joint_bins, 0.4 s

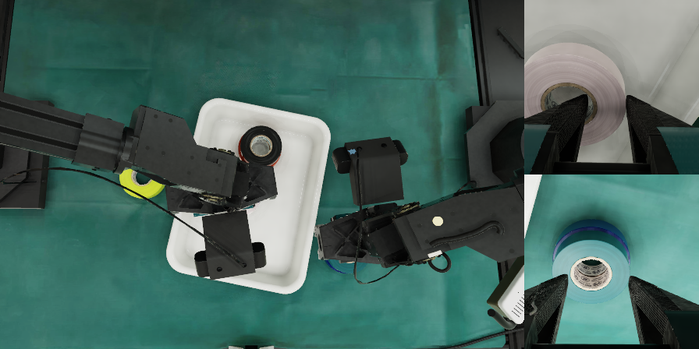R joints 23 4 28 0 58 105, -134 -162 87, 0 1 -100, 15 -99 -1, 42. L joints -10 23 6 0 63 71, -70 45 52, 0 3 -100, -16 99 3, 25. Camera -137 3 676, 16 -3 -99, 1 -100 3

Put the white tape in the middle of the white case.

139 128 133 128 123 139 162 128 135 126 128 124 129 38
